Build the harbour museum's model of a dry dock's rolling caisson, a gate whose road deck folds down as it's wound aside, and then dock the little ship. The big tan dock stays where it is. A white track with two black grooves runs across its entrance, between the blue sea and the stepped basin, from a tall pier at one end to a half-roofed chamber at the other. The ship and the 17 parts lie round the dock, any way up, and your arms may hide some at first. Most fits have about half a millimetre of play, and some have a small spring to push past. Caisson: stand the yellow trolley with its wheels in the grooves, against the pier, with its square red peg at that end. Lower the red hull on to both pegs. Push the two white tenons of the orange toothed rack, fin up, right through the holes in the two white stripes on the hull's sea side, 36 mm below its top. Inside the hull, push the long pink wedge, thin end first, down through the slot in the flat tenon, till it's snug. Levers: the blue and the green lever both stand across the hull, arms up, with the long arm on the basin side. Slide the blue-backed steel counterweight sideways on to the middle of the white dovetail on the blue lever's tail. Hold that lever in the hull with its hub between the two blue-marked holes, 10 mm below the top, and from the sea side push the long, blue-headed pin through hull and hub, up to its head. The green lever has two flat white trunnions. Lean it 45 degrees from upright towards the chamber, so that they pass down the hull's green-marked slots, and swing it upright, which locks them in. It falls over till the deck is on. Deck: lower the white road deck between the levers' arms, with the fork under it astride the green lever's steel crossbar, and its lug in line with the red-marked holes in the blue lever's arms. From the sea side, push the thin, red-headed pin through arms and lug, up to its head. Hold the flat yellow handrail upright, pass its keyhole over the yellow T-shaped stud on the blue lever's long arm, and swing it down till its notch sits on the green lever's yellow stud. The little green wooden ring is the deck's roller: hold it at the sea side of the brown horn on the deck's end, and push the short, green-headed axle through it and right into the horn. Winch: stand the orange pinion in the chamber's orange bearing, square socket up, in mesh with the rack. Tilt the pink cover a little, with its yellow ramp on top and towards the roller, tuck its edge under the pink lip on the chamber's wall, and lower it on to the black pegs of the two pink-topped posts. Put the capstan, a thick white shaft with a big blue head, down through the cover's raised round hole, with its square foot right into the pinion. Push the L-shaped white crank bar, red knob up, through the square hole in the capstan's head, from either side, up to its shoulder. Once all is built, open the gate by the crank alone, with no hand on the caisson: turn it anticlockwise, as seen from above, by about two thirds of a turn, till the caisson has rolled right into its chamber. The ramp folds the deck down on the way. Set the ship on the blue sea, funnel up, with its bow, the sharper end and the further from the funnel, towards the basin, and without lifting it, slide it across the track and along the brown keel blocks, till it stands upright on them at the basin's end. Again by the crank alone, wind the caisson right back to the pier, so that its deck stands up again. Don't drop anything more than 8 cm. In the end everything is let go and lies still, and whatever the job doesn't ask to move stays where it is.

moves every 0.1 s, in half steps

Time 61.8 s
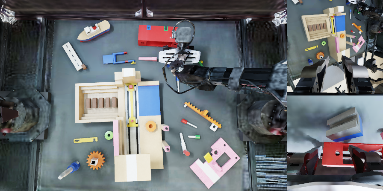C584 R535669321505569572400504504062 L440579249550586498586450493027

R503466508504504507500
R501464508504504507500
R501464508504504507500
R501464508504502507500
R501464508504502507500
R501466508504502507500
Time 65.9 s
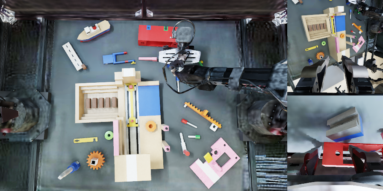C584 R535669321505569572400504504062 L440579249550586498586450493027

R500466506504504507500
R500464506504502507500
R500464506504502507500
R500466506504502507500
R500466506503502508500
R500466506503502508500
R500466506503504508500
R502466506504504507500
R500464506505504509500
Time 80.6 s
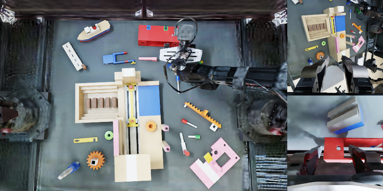C584 R535667322505568573400502505062 L440579249550586498586450493027

R497510516
R498510520
R498506513
R497506511
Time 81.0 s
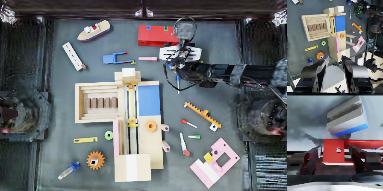C584 R535669324505568573400503505062 L440579249550586498586450493027

R496506514
R496504514
R498504513
R499502511
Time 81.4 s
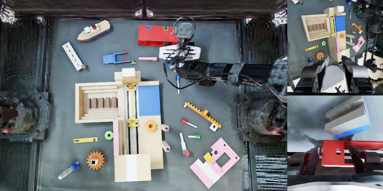C584 R535670325505568573400503504062 L440579249550586498586450493027

R499502509
R498500507
R498500507
R497498505
R497498505
R497498505
R497498505
R499498504
R499498504
R499498504
R499498504
R499498504
R499498504
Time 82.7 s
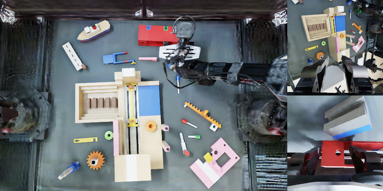C584 R535670326505568573400502505062 L440579249550586498586450493027

hold
hold
hold
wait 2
R500502500500498500460
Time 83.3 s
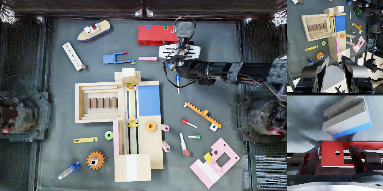C584 R535670326505568573400501505055 L440579249550586498586450493027

R500500500500498500460
R499500498500500500460
R501500497500500500460
R501502497500500500460
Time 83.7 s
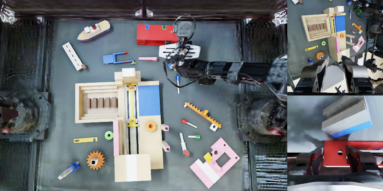C584 R535670327504568573400501505046 L440579249550586498586450493027

R501500497500500500460
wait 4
R501490496
R500480494
R500468494
R499460492
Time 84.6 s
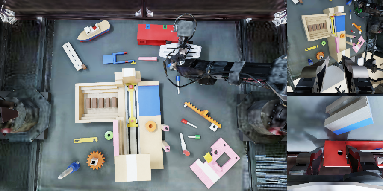C584 R536668326505568573400502505046 L440579249550586498586450493027

R497454492
R497456492
R495460491
R495462491
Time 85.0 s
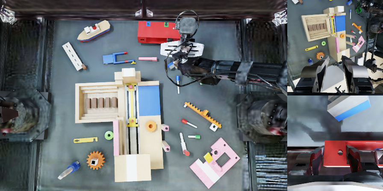C584 R536663326506568573400502506046 L440579249550586498586450493027

R493472492
R492480494
R492486494
R492486496
R494486496
R492486496
R492486496
R492486494
R492486496
R492486496
R492486496
R492486496
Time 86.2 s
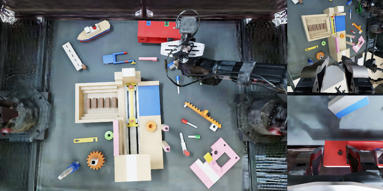C584 R536662325506568573400502506046 L440579249550586498586450493027

R492486496
R495488497
R495492497
R498496501
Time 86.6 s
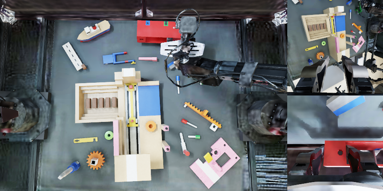C584 R535661325505568573400501505046 L440579249550586498586450493027

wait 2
R497490491507496496490
R492482482512492492490
R508466472510502492490
R528456470506514494490
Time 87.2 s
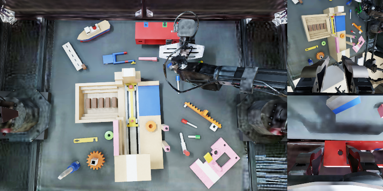C584 R534657323505564576400504503046 L440579249550586498586450493027

R548458473497526497490
R556468473489528497490
R554480471480526498490
R550484473477526499490
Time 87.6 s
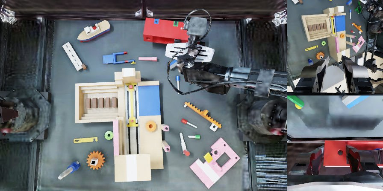C584 R542650318517567572402506517046 L440579249550586498586450493027

R545490470475522500490
R541490471473520501490
R534492470471518501490
R529494467469516502490
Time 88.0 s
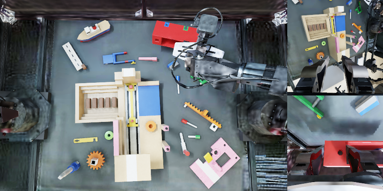C584 R550648310526579555405512528046 L440579249550586498586450493027

R523492463469512502490
R519492462470510504490
R512492460468506504490
R509492459468504506490
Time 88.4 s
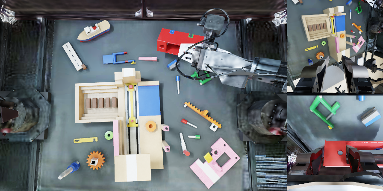C584 R553647303527589537406517529046 L440579249550586498586450493027

R505490458468504506490
R505488458467504509490
R501486458468502511490
R497484459470500510490
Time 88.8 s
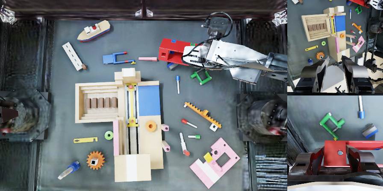C584 R555644294523595519405518526046 L440579249550586498586450493027

R492486458470496512490
R490486459470494512490
R490488463470492512490
R489490466470490512490
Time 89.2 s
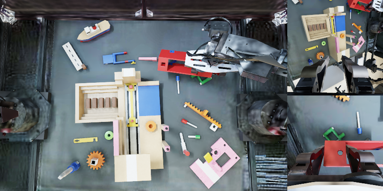C584 R554642286517599502403516517046 L440579249550586498586450493027

R487496468472488511490
R486498471475486513490
R485502475477482512490
R486506477477482512490
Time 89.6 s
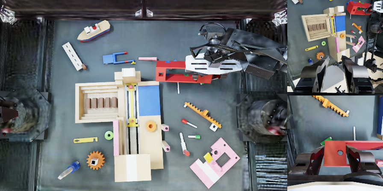C584 R552641282511599491401512505046 L440579249550586498586450493027

R487508479477482512490
R487510481477482512490
R492510488484488508490
R492514488485490505490
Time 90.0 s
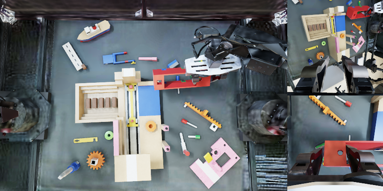C584 R550640278505598480400504492046 L440579249550586498586450493027

R491516486485488507490
R493516485483488506490
R494518487483490506490
R493520485481488506490
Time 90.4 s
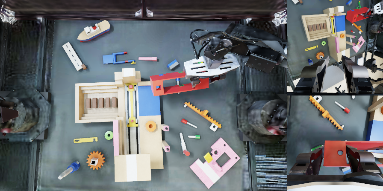C584 R549640276502596474402497483046 L440579249550586498586450493027

R493520485483488506490
R496518489488494502490
R500518494491500499490
R503518497493502498490
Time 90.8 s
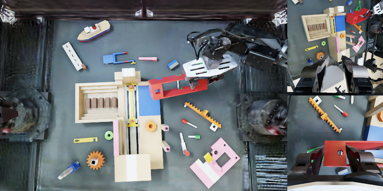C584 R548640275500595470403493478046 L440579249550586498586450493027

R503518497493502498490
R501516497495502497490
R501516497495502497490
R501516497495502497490
R502516499
R502516499
R501516497
R501516497495502497490
R502516499
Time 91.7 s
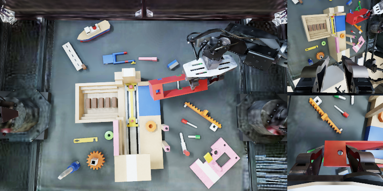C584 R548641274501595469403494479046 L440579249550586498586450493027

R500512500
R500512500
R499512498
R499510498
R500510500
R499510498
R499510498
R499510498
R499510498
R499510498
R500508500
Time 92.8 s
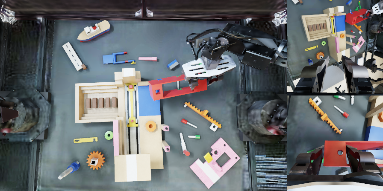C584 R548642274501595468402494479046 L440579249550586498586450493027

R500504500
hold
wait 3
R497502492494492506490
R493504485487484513490
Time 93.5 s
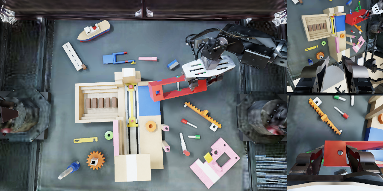C584 R548643274500594467403493478046 L440579249550586498586450493027

R488504483484480516490
R485504482484480516490
R487504479482480516490
R487504479483480518490
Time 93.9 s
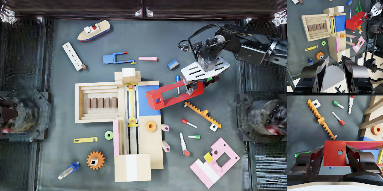C584 R546644271496590458408480466046 L440579249550586498586450493027

R487502481483482518490
R485500482484482520490
R486500484484482520490
R486498484484482522490
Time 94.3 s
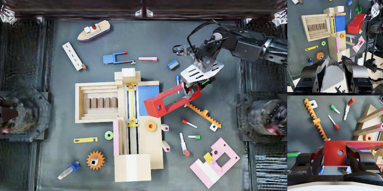C584 R543644268490584447418463457046 L440579249550586498586450493027

R485498482484484522490
R484496482485484524490
R482494485486484526490
R483494487486486526490
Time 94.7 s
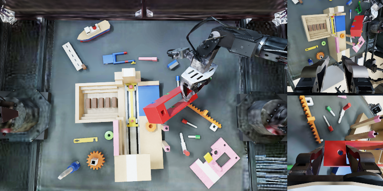C584 R541644266485579440428450452046 L440579249550586498586450493027

R483494487486486526490
R481494487486488528490
R481492487489488529490
R482492489489488529490
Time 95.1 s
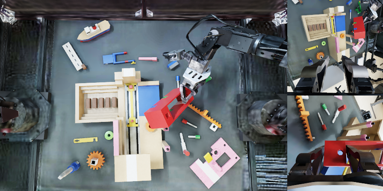C584 R537644264477570433444434450046 L440579249550586498586450493027

R480492492489490529490
R480490492489490529490
R481490494491490530490
R479488494491492530490
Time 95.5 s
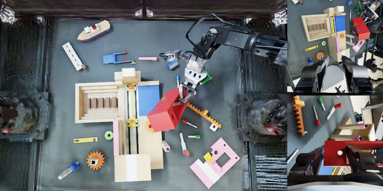C584 R534643263469562428460423450046 L440579249550586498586450493027

R480488496492494532490
R480488496492494532490
R481488500494496532490
R479486501494496534490
